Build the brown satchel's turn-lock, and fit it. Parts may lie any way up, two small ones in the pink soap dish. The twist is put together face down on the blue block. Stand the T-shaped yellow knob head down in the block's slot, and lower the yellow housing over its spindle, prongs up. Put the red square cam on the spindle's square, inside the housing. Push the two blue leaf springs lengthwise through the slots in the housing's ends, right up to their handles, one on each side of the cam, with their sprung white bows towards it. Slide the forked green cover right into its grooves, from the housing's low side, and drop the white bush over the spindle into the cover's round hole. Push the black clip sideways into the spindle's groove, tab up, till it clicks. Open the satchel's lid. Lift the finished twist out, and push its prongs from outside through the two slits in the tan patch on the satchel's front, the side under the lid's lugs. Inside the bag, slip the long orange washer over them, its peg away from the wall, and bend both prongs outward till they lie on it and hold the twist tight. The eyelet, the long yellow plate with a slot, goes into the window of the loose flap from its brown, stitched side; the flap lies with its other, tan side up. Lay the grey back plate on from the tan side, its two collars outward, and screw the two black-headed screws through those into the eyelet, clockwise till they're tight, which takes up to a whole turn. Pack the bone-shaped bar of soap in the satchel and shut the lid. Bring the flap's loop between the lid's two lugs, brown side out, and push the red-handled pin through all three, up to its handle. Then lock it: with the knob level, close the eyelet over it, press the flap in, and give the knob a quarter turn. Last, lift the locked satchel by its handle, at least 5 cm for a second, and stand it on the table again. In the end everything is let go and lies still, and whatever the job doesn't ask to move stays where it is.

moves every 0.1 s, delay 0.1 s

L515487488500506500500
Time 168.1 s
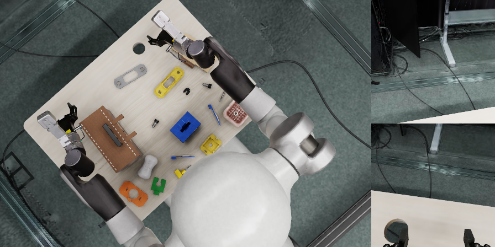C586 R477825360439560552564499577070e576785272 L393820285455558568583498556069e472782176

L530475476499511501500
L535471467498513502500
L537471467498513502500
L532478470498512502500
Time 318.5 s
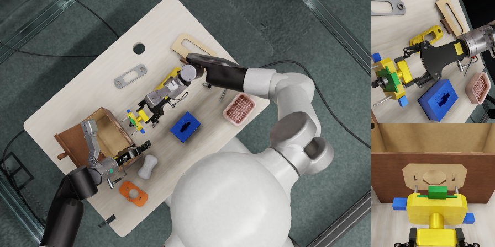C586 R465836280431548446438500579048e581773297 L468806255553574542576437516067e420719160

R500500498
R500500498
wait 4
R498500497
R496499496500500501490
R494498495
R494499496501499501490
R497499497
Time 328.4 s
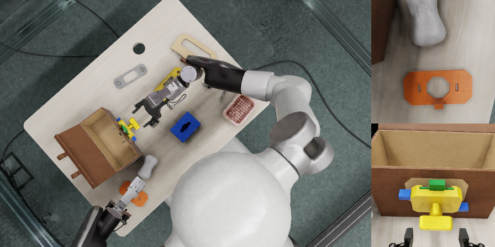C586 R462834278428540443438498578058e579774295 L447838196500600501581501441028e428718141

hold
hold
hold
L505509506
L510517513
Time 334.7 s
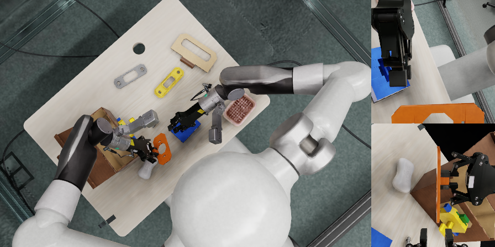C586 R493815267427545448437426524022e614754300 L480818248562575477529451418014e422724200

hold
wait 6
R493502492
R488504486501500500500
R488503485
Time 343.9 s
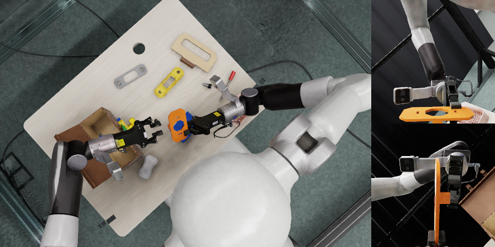C586 R503787263414469459451573548004e620756292 L487782267593517531515561422026e424741175

L511498501e504508498
L511499502e504509499
L509499501
L508499502
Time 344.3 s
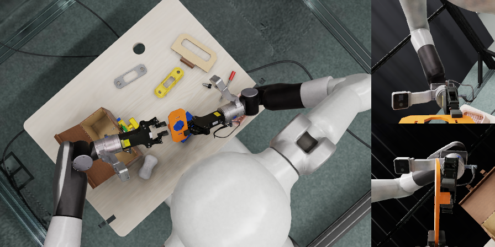C586 R503787263414469459451573548004e620756292 L491781267593518531515561422026e425743174

L507500503
L509500503
L509500503
L506499502
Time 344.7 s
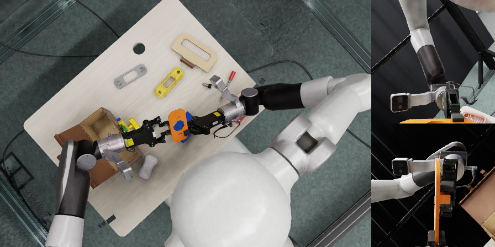C586 R503787263414469459451573548004e620756292 L493782268593518531515561422026e425744175

L503499502500501500474
L501499501500500500474
L501499501500500500484
L501499501500500500487
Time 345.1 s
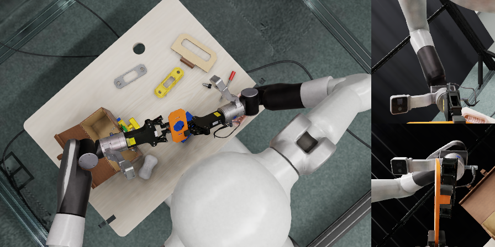C586 R503787263414469459451573548004e620756292 L494782268594517531514561422013e425744175

L500499501500500500487
L500499501500500500487
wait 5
R500500501500500500514
R500500500500500500514
R500500500500500500511
hold
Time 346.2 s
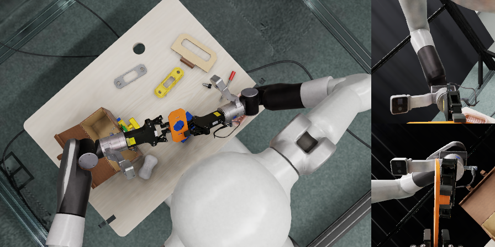C586 R503787264414469460451573548015e620756292 L494781269593518531514561422013e425744175

hold
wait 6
R512505505
R524509511
R511521514507499499540
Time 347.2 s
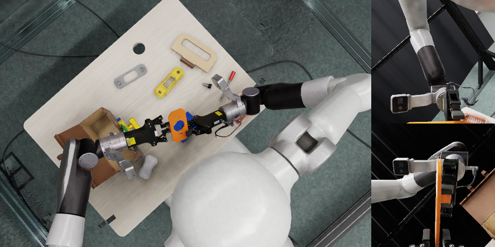C586 R506787265414468459450572548016e620756292 L494781269593518531514561422014e425744175

R493529514514498500540
R489516511510499502536
R484513509509500502517 L492504498496497503490
R478520507513499502507 L483508497492493507490
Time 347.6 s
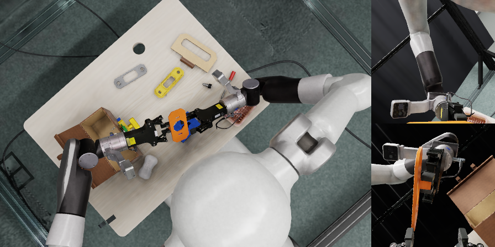C586 R505796269415474454449565556059e617758293 L494782269593518531515560421014e425743175

R477518508512499502500 L482507497492494507490
R476517508512499503500 L483506497492494507490
R475521508514498503500 L482508496491493508490
R477518508512499502500 L483507495493494507490
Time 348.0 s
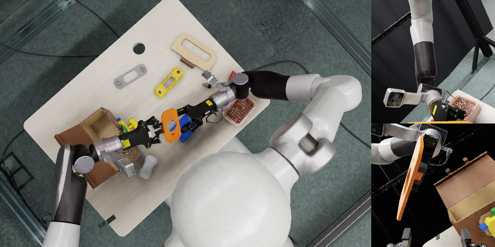C586 R497804271417481447446553566063e609764293 L488785268588531537517551416014e424739170

R477517508512499502500 L483507496492494507490
R475522508514499502500 L481508496490492508490
R477517508512499502500 L483506496492494506490
R477517508512499502500 L483506495493494506490
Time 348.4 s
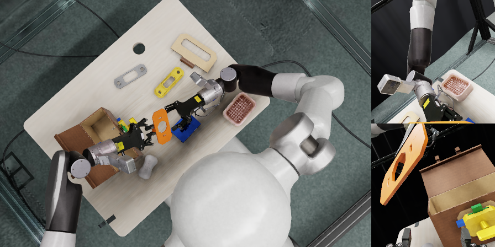C586 R488813274419489443443538573063e600769294 L480788267580545540521543412014e423735166

R475522508514499502500 L481508496491493508490
R477518507512499502500 L483506496492494507490
R476517507512498502500 L483506496492494507490
R474521508514498502500 L481508495491492508490
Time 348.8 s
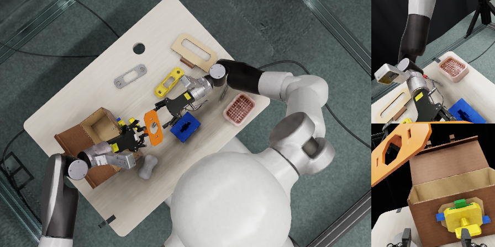C586 R480821277420497440441523577063e589773295 L474791266571557541525534409014e422732163

R476516508512499502500 L484506496493494507490
R477517507512499502500 L484506496492494506490
R475522508514498502500 L481508496490493507490
R477517507511499502500 L483506496492494507490
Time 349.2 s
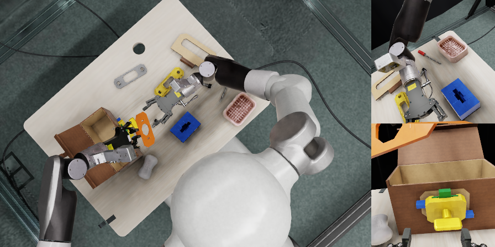C586 R471830280421507438439507579063e578774295 L467794264561568540531526409014e422729162

R486506504505500501500 L482506496491493508490
R496502501 L477509495489491509490e500499501
L475509495488491510490e499500504
L477509495488491510490
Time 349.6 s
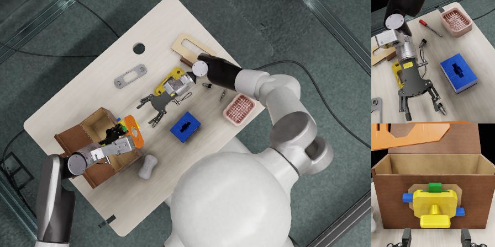C586 R466833281422510439439501579063e571775295 L457798263547581535540516410014e421728163

L477509496488491510490
L477509496488491510490
L478508497489492509490
L482507497491493507490
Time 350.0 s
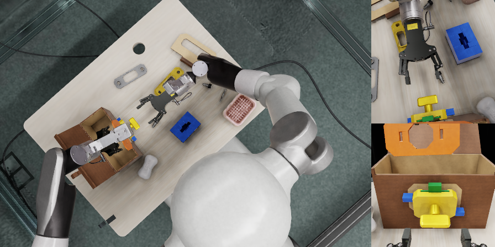C586 R466833281422510439438501579063e571775295 L447802260531592525550507414014e420727167

L485506498493494506490
L492503498496497504490
L494502499496498503490
Re499497504 L493503498495497503490e498491509
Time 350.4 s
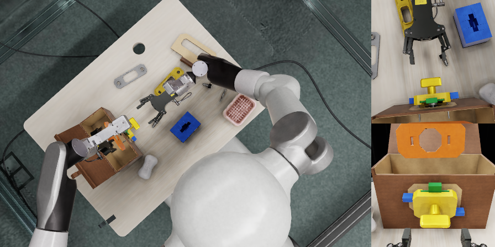C586 R466833281422510439438501579063e571774295 L442805260522596519556503417014e419726171

Re499497505 L493503499496497503490e498490509
L492502499497497503490
L493502499497497503490
L493503498496497503490
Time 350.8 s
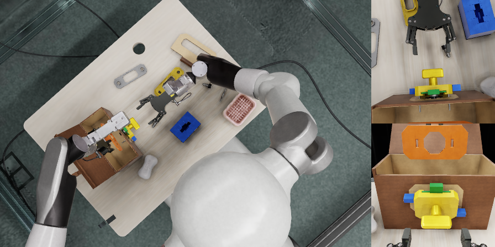C586 R466833281422510438438501578063e571774296 L439806259517597514559501420014e419723174

L494503498497498502490
L497501499
Le499494503
Le499494503
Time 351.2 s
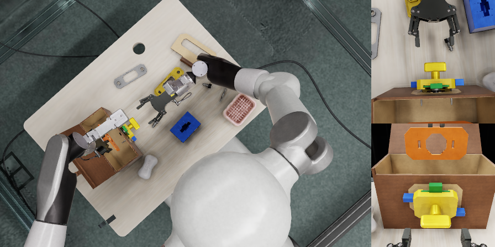C586 R466833281422510439438501579063e571774296 L437807259515598512561500421014e419723175

hold
hold
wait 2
R492505494
R486510489
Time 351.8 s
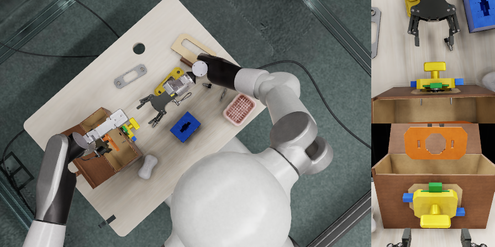C586 R466833281422510439439501579063e570774295 L437807258514598511561500421014e418721175

R485509486
R487506488
R489504490
R489503491
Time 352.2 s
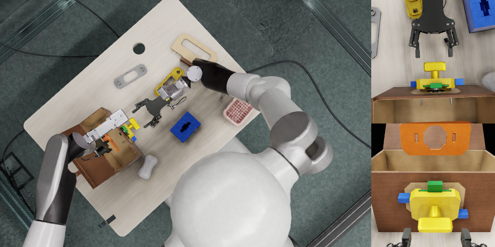C586 R461836277422510439439501579063e564775292 L437807258514598511561500421014e418721175

R492502493
R493501493
R494501494
R493501494
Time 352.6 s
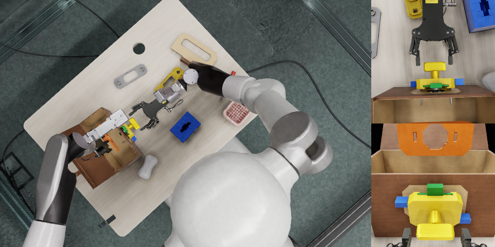C586 R458837275422510439439501579063e560776291 L437807258514598511561500421014e418721175

R493501494
R495500494
R497500496500499501460
R499500498500499501460
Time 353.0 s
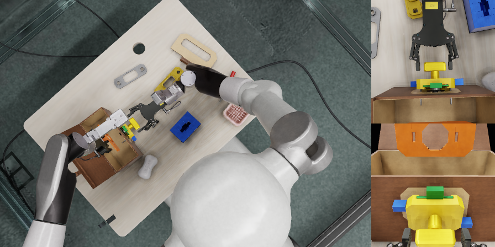C586 R456838273422510439439500579058e558776290 L437807258514598511561500421014e418721175

R499499498500500500460
R499499499500500500460
R500499498500500500460
R500499498500500500460
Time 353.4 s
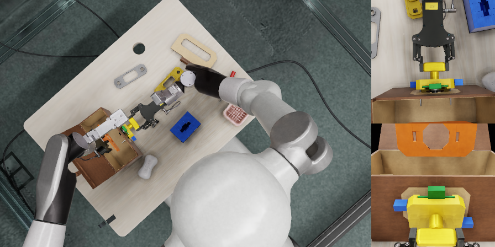C586 R456838273422510439438500579048e558776290 L437807258514598511561500421014e418721175

R500499498
hold
hold
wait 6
R499498499502500498490
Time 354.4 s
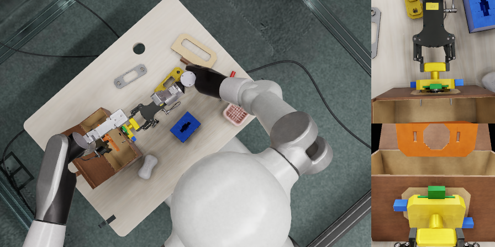C586 R456838273422510439439500579048e559776290 L437807258514598511561500421014e418721175

R499497500504500495490
R501495500505499494490
R502496501505500494490
R501496501505500494490
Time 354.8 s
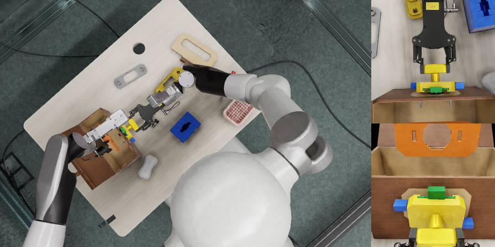C586 R456837272423519440438500579048e565774294 L437807258514598511561500421014e418721175

R500496500504500495490
R500497500503499497490
hold
hold
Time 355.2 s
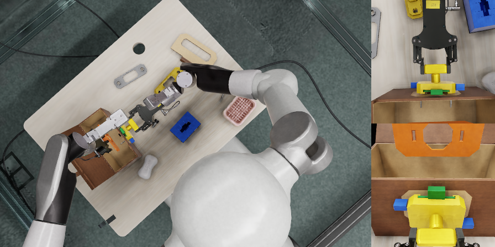C586 R456836272424526441438500579048e569773297 L437807258514598511561500421014e418722175

hold
hold
L499512499
L497523498499500499490
L498533496
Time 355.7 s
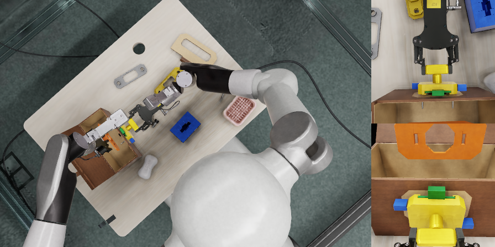C586 R456836272424527440438500579048e569772297 L437809259515598512561501421014e419722176

L499533498
L501523498
L501518498
L499518499
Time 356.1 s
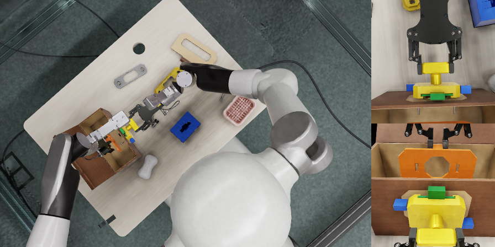C586 R456836272424527440438500579048e569772297 L437819258515598511561499421014e419727178

L500519498
L500516498
L500510499
L500508499
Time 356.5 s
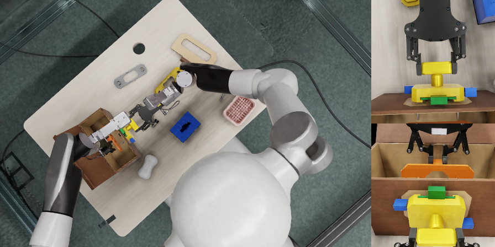C586 R456836272424527440438500579048e569772297 L437825258515598511561499421014e420729179

L500508500
L501509499
L501509500
L501509500
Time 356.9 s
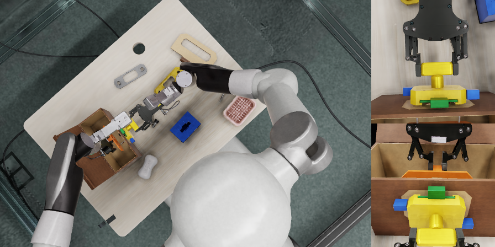C586 R456836272424527440438500579048e569772297 L437828259515598511561499421014e420731180

L501508500
L500505499
L500502499
L499501499
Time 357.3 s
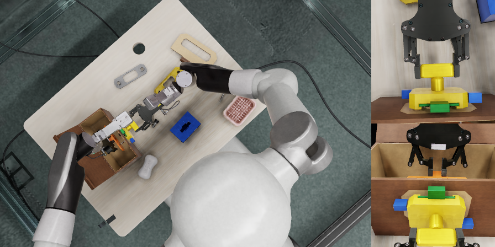C586 R456836272424527440438500579048e569772297 L437830259515598511561499421014e421732180

L499501499
L499501499
L499501499
L499501499
hold
hold
hold
L501501499
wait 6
L503500502
L505500504
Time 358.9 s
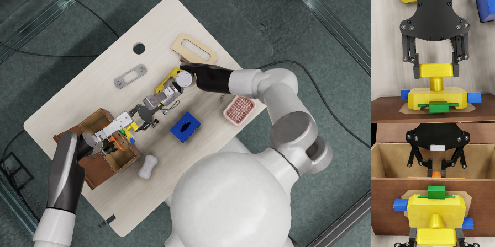C586 R456836272424527440438500578048e569772297 L438830259515598511561499421014e421732180

L506500505
L506499505
L507499505
L507499506
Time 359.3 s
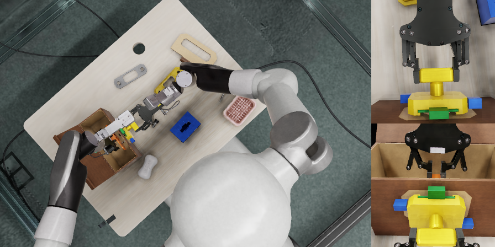C586 R456836272424527440438500579048e569772297 L439830260515598510561499421014e421733182

L505499504
L503499502
L502499501
L502499501
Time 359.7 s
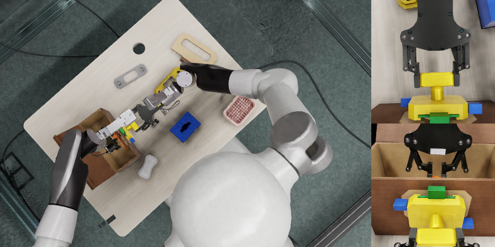C586 R456836272424527440438500579048e569772298 L440830261515598511561499421014e421733183

L502500501
L502500501
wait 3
L503500503
L505500504
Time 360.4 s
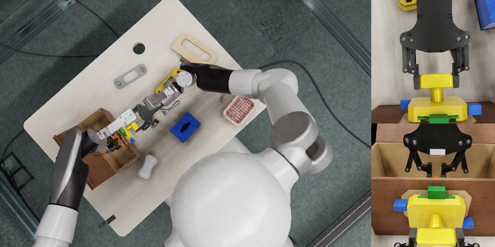C586 R456836272424527440438500579048e569772298 L441830261515598511561499421014e421733183

L505500504
L505500504
L506500505
L505500505
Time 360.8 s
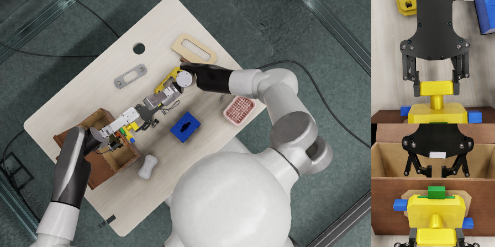C586 R456836272424527440438500579048e569772297 L443830263515598511561499421014e421734184

L503500503
L502500501
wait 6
L501500501501501500518
L501500501501501500518
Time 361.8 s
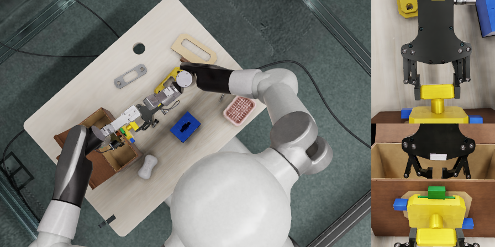C586 R456836272424527440438500579048e569772297 L444830263515598511561499421014e422734185

L501500500500500500515
hold
hold
hold
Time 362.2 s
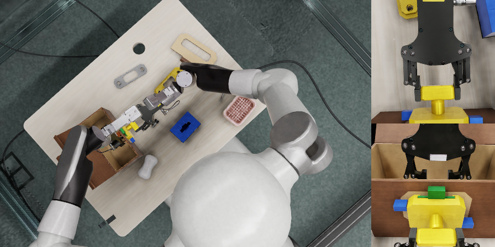C586 R456836272424527440438500579048e569772297 L444830264515598511561500421030e422734185

hold
L496502497499500501500
L491505494498500503500
L490509494498500504500
L490511495498499503500
L494514498
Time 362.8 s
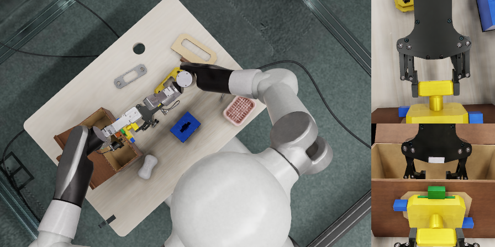C586 R456836272424527440438500579048e569772297 L442832262513599509561499421030e422734186

L496515499
L497510499500500501539
L496504499500500501539
L496501499500500501528
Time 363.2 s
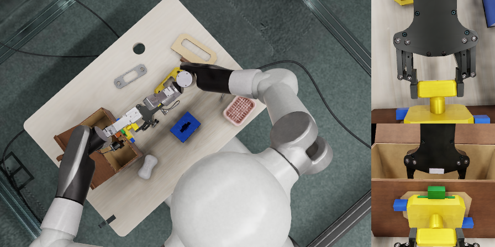C586 R456836272424527440438500578048e569772297 L442836262512599509561500421050e422736187

L498501499500500501510
L498501499
hold
hold
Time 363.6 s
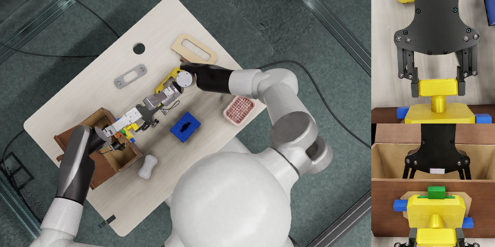C586 R456836272424527440438500578048e569772297 L441837262511599508562500421068e422736186

hold
L500501495500497500500
L502502491500494500500
L502502492499495500500
L504502497
L506500502
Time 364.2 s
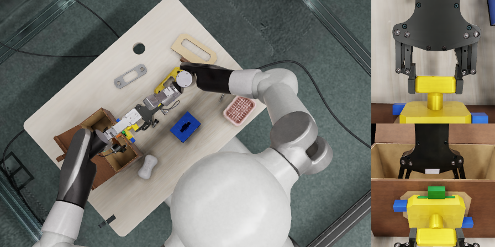C586 R456836272424527440438500578048e569772297 L442837260510599509566500425068e422737184

L506500503
L506499504
L505499505500499500500
L506499505
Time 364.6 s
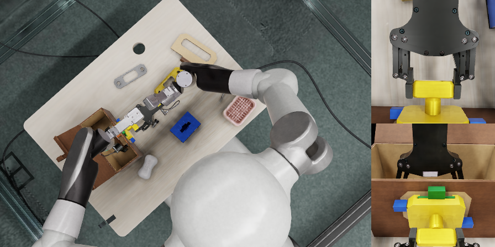C586 R456836272424527440438500578048e569772297 L444837260510599508566500425069e423738185

L506499506
L504499504
L503499503
L502498503
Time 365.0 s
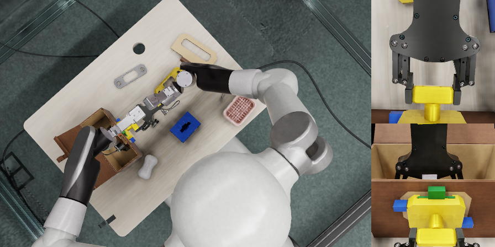C586 R456836272424527440438500579048e569772298 L445838261509599508567500425069e423738186

L502498503
L502498503
L502498503
L502498503
L502499503
L502499503
L502499502
L502499502
L502499502
L502499502
L502499502
L502499502
L502499502
L502499502
L495499499
L488498495501502499500
L484499499501506500500
L481500503500508501500
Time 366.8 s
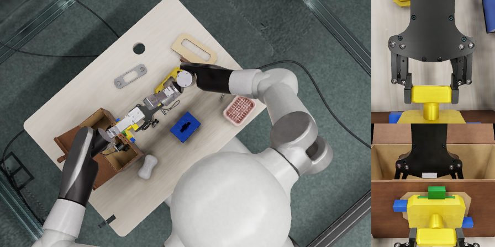C586 R456836273424527440438500579048e569772298 L444837261512599509564499423069e423737186

L486501503499505501500
L492500505499503502500
L497500507500503501500
L498500506
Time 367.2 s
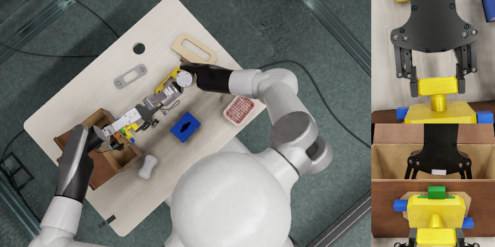C586 R456836272424527440438500579048e569772297 L441837262512599507558499419069e423736188

L499500505
L501500505500501501500
L501500504
L502500504
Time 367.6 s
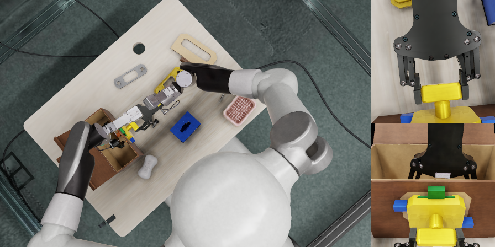C586 R456836272424527440438500579048e569772297 L441837264512599508557499418069e423736190

L503500505
L503500504
L502499502
L502499502
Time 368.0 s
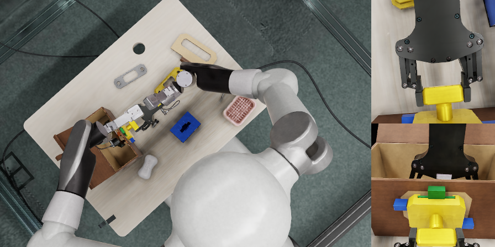C586 R456836273424527440438500579048e569772298 L442837265511599507557499418069e423736191

L502499502
L502499502
L502499502
L502499502
L501499502
L501499502
L502499502
L502499502
L501499502
L501499502
L498499495500499500500
L494498489500497500500
L492484488500497500500
L488471489
